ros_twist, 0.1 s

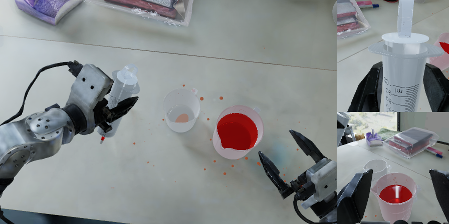R 251 -180 206, 79 60 -9, 61 -80 -2, 62. L 330 95 213, 62 -61 -49, -66 -75 11, 38. Camera 80 1 925, 29 2 -96, 6 -100 0

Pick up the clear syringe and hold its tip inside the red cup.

right_twist: {linear: {x: -0.002, y: 0.011, z: 0.017}, angular: {x: 0.17, y: -0.09, z: -0.16}}
right_gripper: {position: 0.061}
left_twist: {linear: {x: -0.006, y: -0.089, z: 0.071}, angular: {x: -0.24, y: -0.30, z: -0.09}}
left_gripper: {position: 0.028}
